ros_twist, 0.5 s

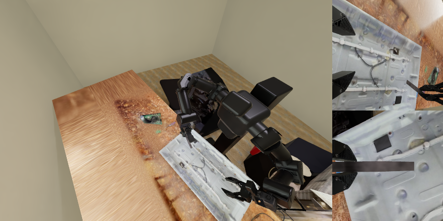R 297 -140 95, -20 -8 -98, 97 -14 -18, 21. L 276 316 151, 37 -66 -65, -88 -48 -2, 68. Camera 699 270 1139, -27 -56 -78, -90 43 0

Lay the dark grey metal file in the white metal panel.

right_twist: {linear: {x: -0.030, y: 0.237, z: -0.035}, angular: {x: 0.11, y: -0.25, z: 0.05}}
right_gripper: {position: 0.000}
left_twist: {linear: {x: 0.018, y: -0.152, z: -0.122}, angular: {x: 0.09, y: 0.05, z: -0.80}}
left_gripper: {position: 0.044}
